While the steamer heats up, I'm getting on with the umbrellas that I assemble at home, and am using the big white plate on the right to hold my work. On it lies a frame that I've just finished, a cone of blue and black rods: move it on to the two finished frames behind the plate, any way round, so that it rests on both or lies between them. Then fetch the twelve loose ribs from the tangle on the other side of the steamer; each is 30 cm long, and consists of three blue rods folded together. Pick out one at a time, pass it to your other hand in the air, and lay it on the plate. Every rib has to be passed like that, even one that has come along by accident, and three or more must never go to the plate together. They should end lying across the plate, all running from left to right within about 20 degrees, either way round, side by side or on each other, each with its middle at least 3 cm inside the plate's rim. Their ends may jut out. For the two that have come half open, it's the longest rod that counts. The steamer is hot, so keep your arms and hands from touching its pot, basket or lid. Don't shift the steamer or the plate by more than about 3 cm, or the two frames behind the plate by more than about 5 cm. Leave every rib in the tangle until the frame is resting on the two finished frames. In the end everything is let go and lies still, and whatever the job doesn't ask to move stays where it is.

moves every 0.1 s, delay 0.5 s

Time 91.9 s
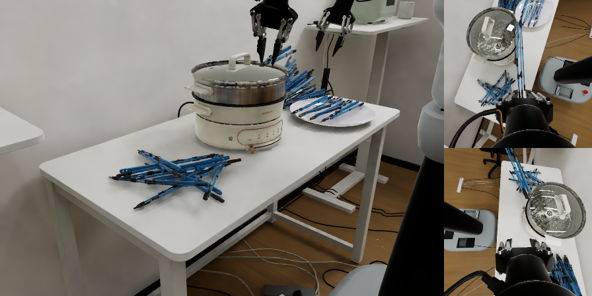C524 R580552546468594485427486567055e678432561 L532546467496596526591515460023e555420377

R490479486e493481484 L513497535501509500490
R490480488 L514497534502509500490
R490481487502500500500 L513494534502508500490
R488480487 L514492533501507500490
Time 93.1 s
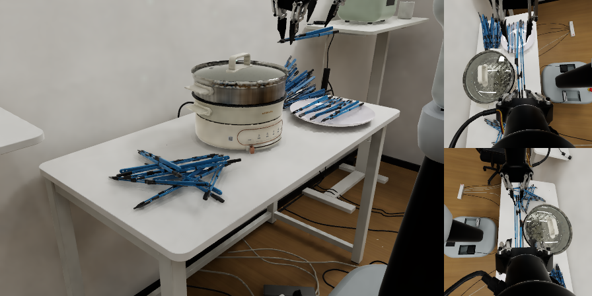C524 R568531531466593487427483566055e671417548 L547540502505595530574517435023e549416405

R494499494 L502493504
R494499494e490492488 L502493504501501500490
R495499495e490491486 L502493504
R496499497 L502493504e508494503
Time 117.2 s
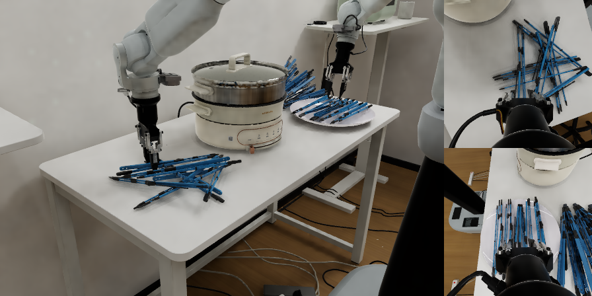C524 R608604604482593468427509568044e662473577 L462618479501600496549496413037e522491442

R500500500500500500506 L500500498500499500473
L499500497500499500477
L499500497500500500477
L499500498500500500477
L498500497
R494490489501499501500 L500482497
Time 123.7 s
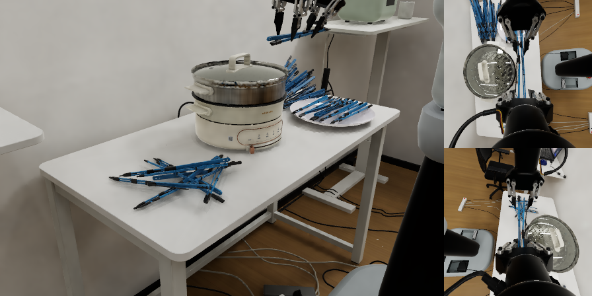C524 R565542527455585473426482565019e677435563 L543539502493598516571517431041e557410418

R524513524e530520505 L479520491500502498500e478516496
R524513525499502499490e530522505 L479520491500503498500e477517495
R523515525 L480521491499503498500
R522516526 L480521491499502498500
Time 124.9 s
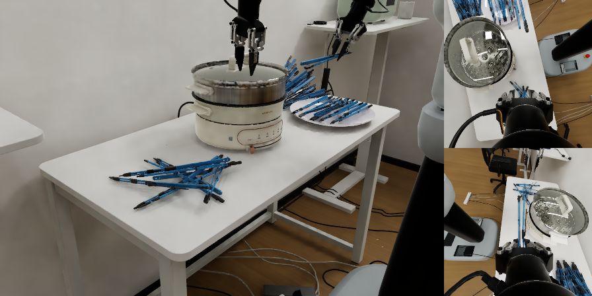C524 R592561553457585469425486565019e700452568 L519559490499599511559510420041e542423418

R516523527499501499490 L478521489499503499500
R517524527 L479521489499503498500
R517524528499501498490 L478522489499502498500
R517525527 L477522489499502499500
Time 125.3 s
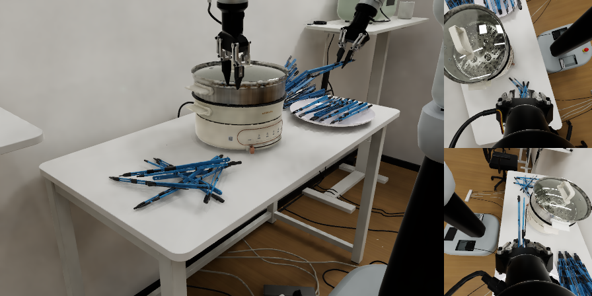C524 R598569563458585468425488565019e703457569 L511566487501599510554508416041e536429420

R515525527499501498490e492513506 L478522489499503499500e485523498
R514524527e491514507 L478522489499503498500e485524497
R512523528499501499490 L479521490499503498500
R512524528 L478521490499503499500
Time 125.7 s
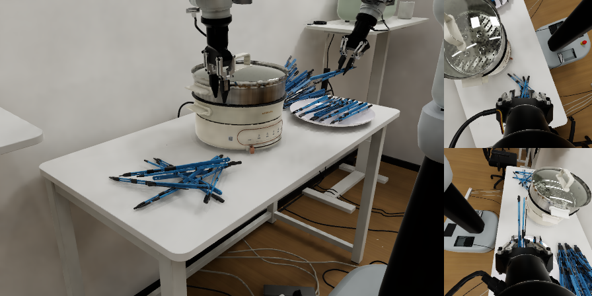C524 R603577574458585467425489566019e702461570 L503574484503600508549505413041e532436422

R508524529499500498490 L478521489499503499500
R507524529 L478522488499503499500
R500522530 L477522488499502499500
R495521530499500498490 L477522487498502499500
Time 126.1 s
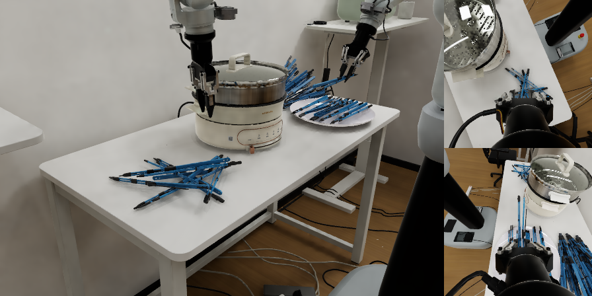C524 R608586584459585466426491566019e697465573 L495582480506600506544503410041e527444423

R486519528 L477522487498503499500
R483518525e468526505 L479520489499503499500e491527500
R487512514e482520503 L486513493e494519498
R496513509 L487512494500501499500
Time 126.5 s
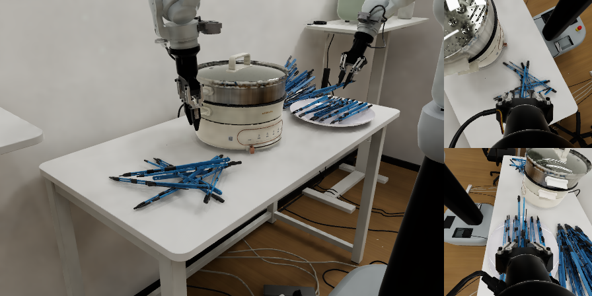C524 R610594596459584465426492567019e688471576 L487590478507600504539501408041e524452426

R503515509 L486513491499502499500
R505516509499500499490 L486514490
R503514507 L489511493499501500500
R502512506 L491509495499502500500
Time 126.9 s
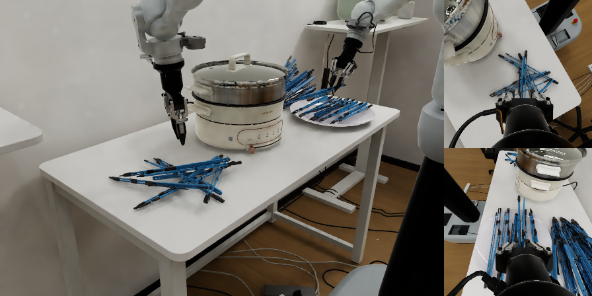C524 R604599605460585464426493567019e678478578 L480597475509600502535499406041e521461428

R502509504 L493508497e496514495
R502507504e502511500 L494507498e496513493
R502507504e502511500 L494506497501500499500
R502507504 L492506491
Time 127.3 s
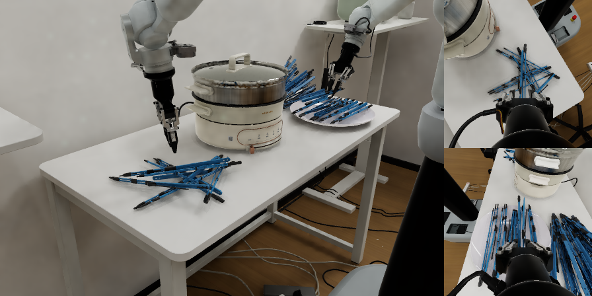C524 R605605608461584464426494567019e674483578 L476601472510600501533498405041e520467429

R504507504 L492506492
R501504502 L495505493
R500502501 L497503494
L498501495
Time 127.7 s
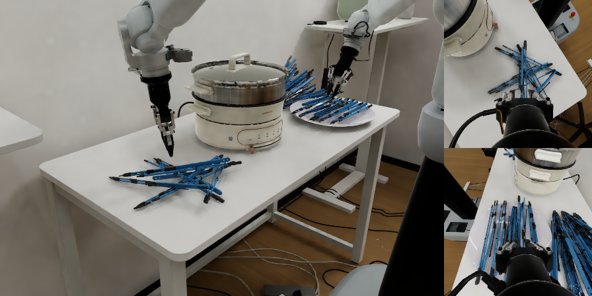C524 R605607609461584464425494566019e672487578 L474604472510600500529497404041e519471429

L498501495
L499501495
L499501495
L499501496
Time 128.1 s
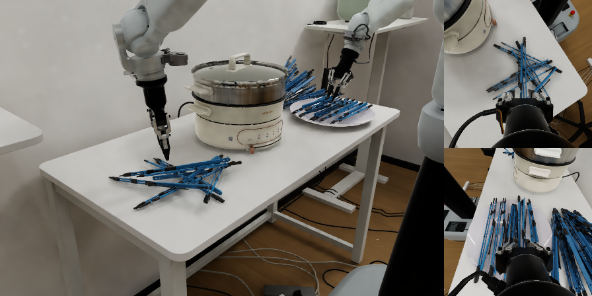C524 R606609611461585464426494567019e672489578 L472605471510600500529497404041e519473429

L500501497
hold
hold
hold
hold
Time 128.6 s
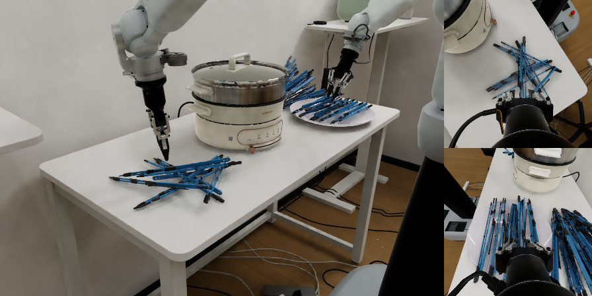C524 R606609611461585464426494567019e672490578 L472605471510599500530497405041e519473428

R500500500500500499526 L500503500497501502500
R500499500500500499526 L500506500495502504500
R500499500500500500523 L502506502495503504500
R500497500500500500508 L504506505497503502500
R500494499 L502507503
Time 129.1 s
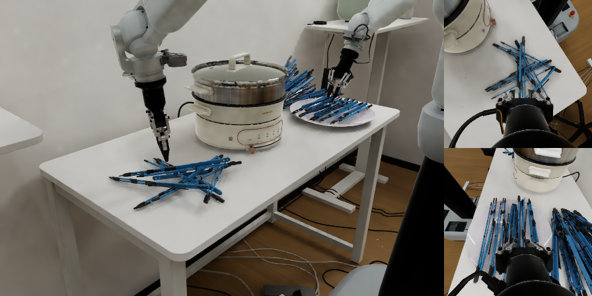C524 R606609611461585464426494567019e672490578 L472605470510599500530497405041e519473429

R500492499 L502508503
R501492499e511497500 L502508503e499508499
R502493499e512498500 L502508504e499508498
R500492499 L502508504
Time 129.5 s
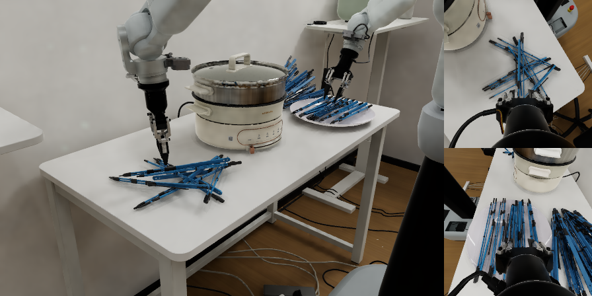C524 R606609610461585463425494566044e672489578 L472607469506600494529493404041e519474430

R501493498 L499508498
R500491499 L499508499
R500491499 L500508500
R501492499 L501508501
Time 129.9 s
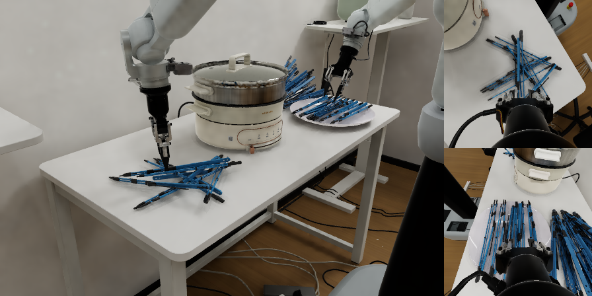C524 R606606610462585464425495566044e674488578 L472610470505600494527492404041e519475431

R502496499 L501505502
R502499499 L500502502
R503501500 L500500503
R502500500 L501500503
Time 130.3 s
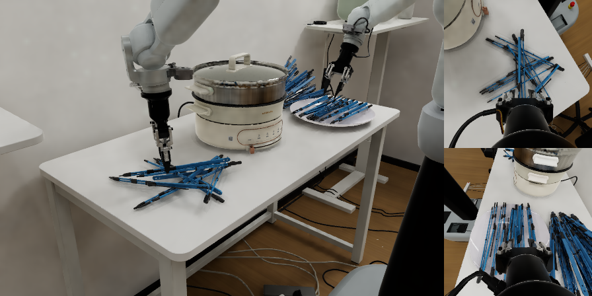C524 R605603610461585464425494566044e676486578 L472613469506600494528492404041e519478431

R502500500 L501500503
R502500500 L501500503
R502501500 L501500503
L501500503
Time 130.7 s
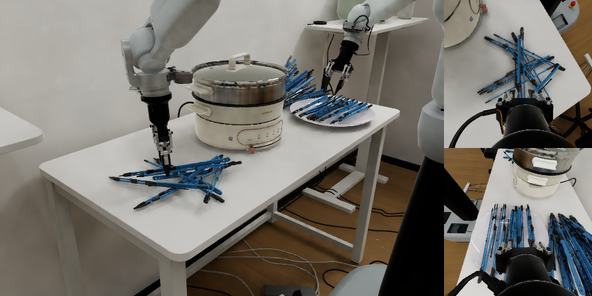C524 R605602609461585464426495567044e677485578 L472615469506600494528492404041e519479431

L501500503
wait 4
R500500500500500500507 L500500500500500500460
R500500500500500500507 L500500500500500500460
R500500500500500500505 L500500500500500500469
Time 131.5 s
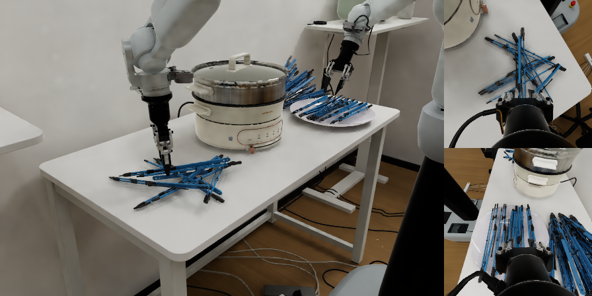C524 R605602609461585464426495567044e677485578 L472615470506600494528492404041e519479431

L500500500500500500476
L500500500500500500476
L500500500500500500476
hold
R494489487 L502482501500499500490
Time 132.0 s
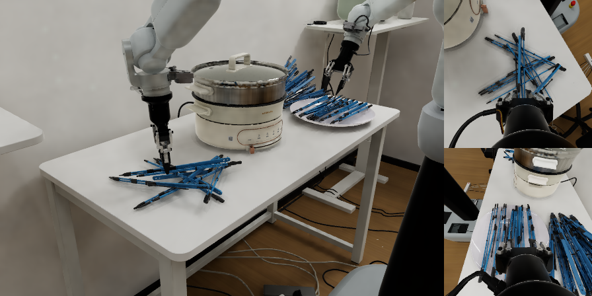C524 R605602609461585464426495566049e677485578 L472615470506600494528492404024e519479431

R488478474501500501500 L504464502
R479465462502500503500 L514451508503495501490
R477461457502500503500 L524451507504491502490e502453465
R475458454501499503500 L539456512505490501490e504457463
R476458454501499503500e529489493 L547461518506490501490
R476459454501499503500e527494493 L550464520506490500490
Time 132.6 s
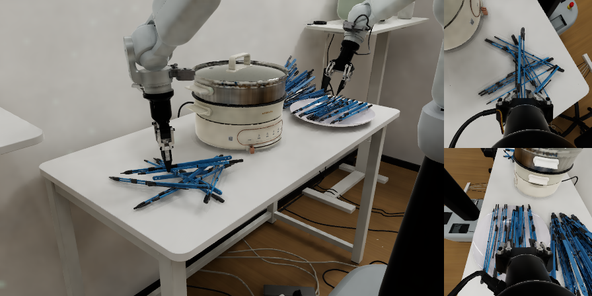C524 R604599605462585464426495567050e681481577 L474608471506600493527492404024e519474429

R475458454501499504500 L550465519506490500490
R475459454501499504500 L548466519506491501490
R475459454502499503500 L550467519505491501490e507482476
R475459454502499503500 L550467520505491501490e506487478
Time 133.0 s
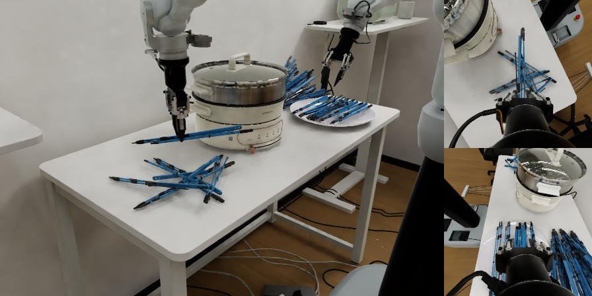C524 R596585588461586467426492567050e691473576 L486591477502600499541499409024e521457420

R475458453502498503500e503496499 L551467522505492500490
R476459454501498503500e499498500 L550467522505492501490
R476460453501498503500 L548468521505492501490
R477462453502499502500 L549468522505493501490
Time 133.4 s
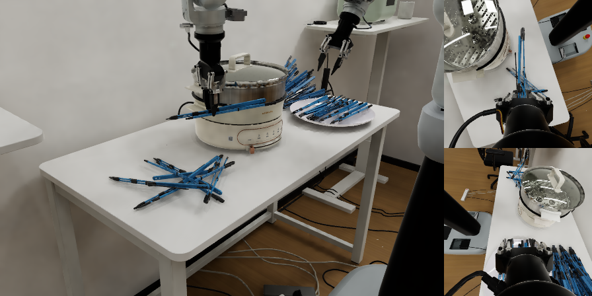C524 R588571570459586469427490567050e697470574 L504578484499600505554505416024e525446413

R476460452502498502500 L548468523504492502490
R475461451502497503500 L548465524504493502490e515477512
R475462452502498503500 L546464524504494502490e528461521
R479476462502498501500 L528469517503497502490
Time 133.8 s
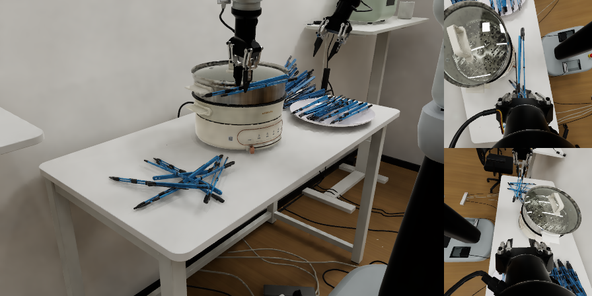C524 R580558555457585470427487567050e697468573 L521567492496599511563510423024e527441409

R483489474502497501500 L511477509
R488497483 L504484506e520479506
R491499486e484480496 L505486507e524475510
R492499488e485476494 L501488504
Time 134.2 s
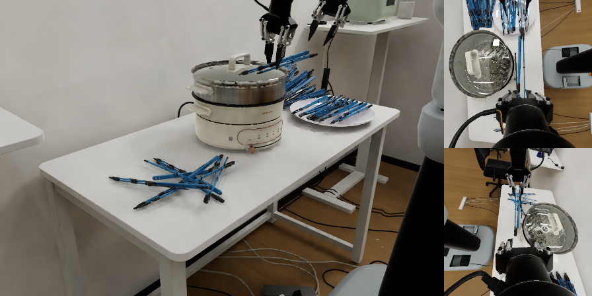C524 R570542536455585472428484568050e690462574 L543552503494598516574516434024e533434411

R494499492 L501491503
R495498493 L502493503e519484507
R495498493 L502492504e525480510
R494498493e489479492 L499491503
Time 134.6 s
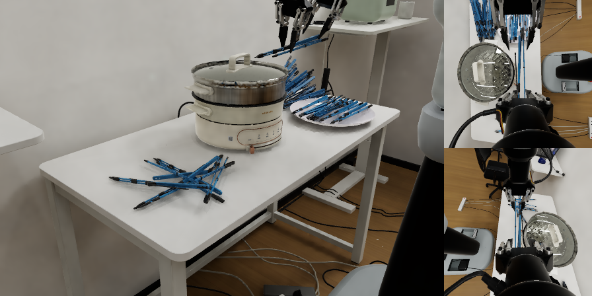C524 R565539528454584472427483566050e683458574 L547545506492598517573517434024e540424415

R494498492e488475490 L500492503
R497499498 L501495502e520486507
R498498499 L500498501e519487507
Re498493497 L496498499
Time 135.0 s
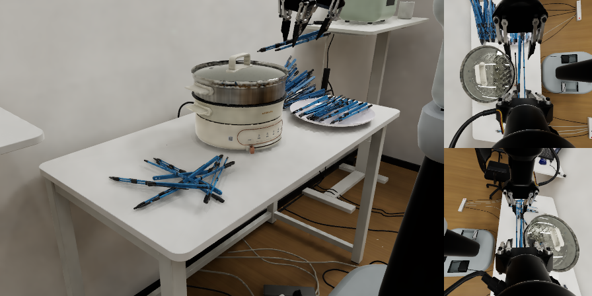C524 R563539526455585473427482566050e679453572 L548543507493598517573517434024e546419418

Re498494497
hold
hold
hold
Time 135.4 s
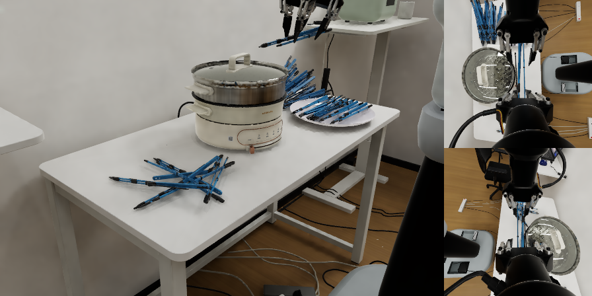C524 R562539523455585473426482565050e676447570 L549540508492598517573517434024e552414420

hold
R500500500500500500460
R500500500500500500460
R500500500500500500460
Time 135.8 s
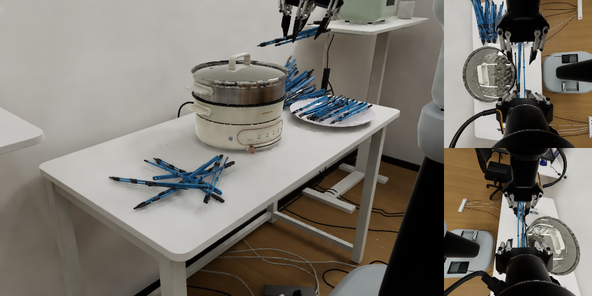C524 R562539523455585473426482565050e676446570 L548540508492598517573518434024e554413421

R500500500500500500478
R500500500500500500481
R500500500500501500481
R500500500500501500481
hold
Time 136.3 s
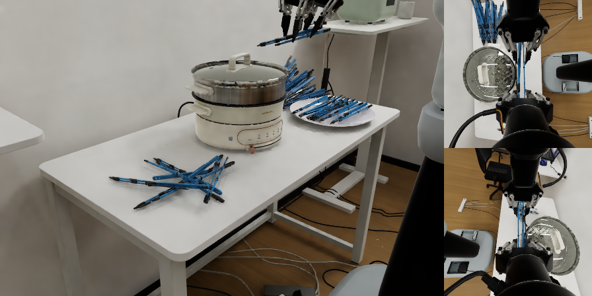C524 R562539523455585473426482565021e676446570 L548540508492598517573518434024e554413421

hold
hold
hold
R500504500 L501505500500499500514
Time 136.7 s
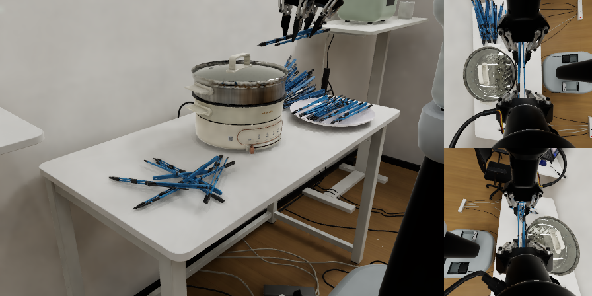C524 R562539523455585473427482566021e676446570 L548540508492598517573518434024e554413421

R500508500 L500509500500499500510
R506518505499499499490 L493508489500495499508e506496501
R513526510498499498490e503500500 L483505481500490499500e510492493
R518529517497501498490e508501500 L474506476500486500500
R518527522498501498490 L473509477501484500500
R519524524 L473514478501483499500
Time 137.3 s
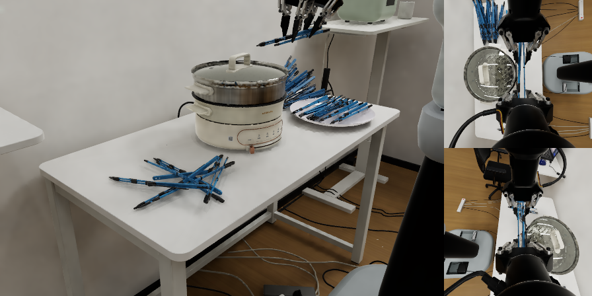C524 R561539524454585474427481566020e676446570 L548541508492598518574518435032e554413420

R520523524498501498490 L474518480501484498500e499501501
R521522523497501498490 L475522482501485498500e500501508
R521521524497501498490 L473523482500485500500
R521521525497501498490 L476525483500485499500
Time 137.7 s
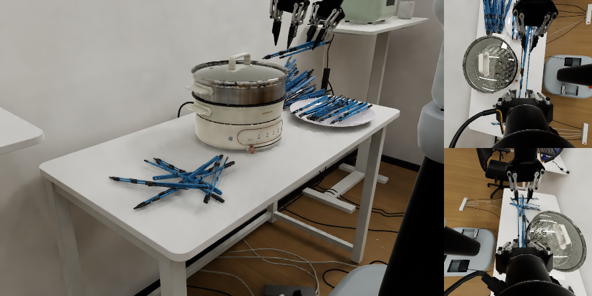C524 R567549529456585471426484565020e678448570 L540544500490598517584517449033e555412419

R521521525497501498490 L476525484501485498500
R521521525498502498490e519519503 L474524484501484498500e488510506
R522521525498502498490e519520503 L475524485501483498500e490509509
R521520524497501499490 L473524484500484499500
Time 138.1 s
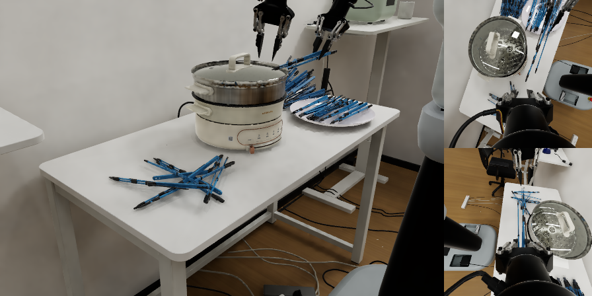C524 R574558538458585469425487565020e684452572 L530552494488598517594516469033e553414418

R521521525497501498490 L475524484500484499500
R522522525497501498490 L475524484501483498500
R522521525498501498490 L475524484501483498500
R523521525498501498490 L474524484501483498500e485516503
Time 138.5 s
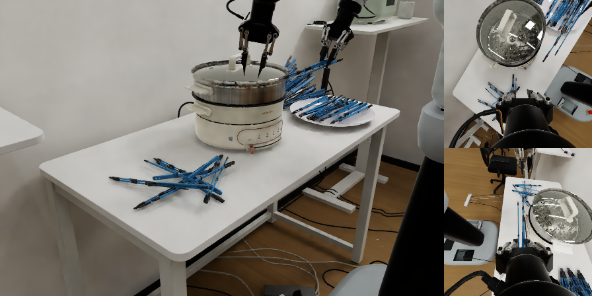C524 R582565547460585467426490566020e690457572 L521561488488598516599514492033e548418420

R522520524497501498490e509515501 L474524484502483499500e485516503
R523521525497501497490e508516502 L473524483501482499500
R521521525497501498490 L475525483501482498500
R521521525 L474524484501483498500
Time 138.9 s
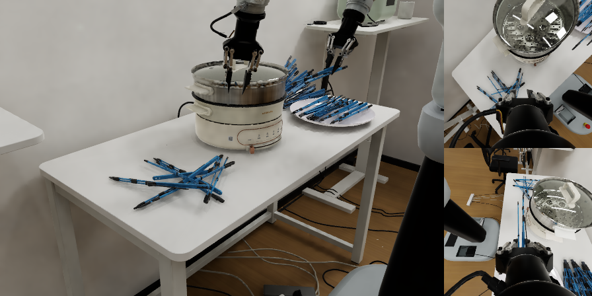C524 R590573557461585465425494566020e694462573 L511570482486598513598512514033e542423422

R522521525498501498490 L474524483501483498500
R523522524498501497490 L474524483501482499500
R522522525498501497490 L474525483501482499500
R522521524497500497490 L475525483501483498500
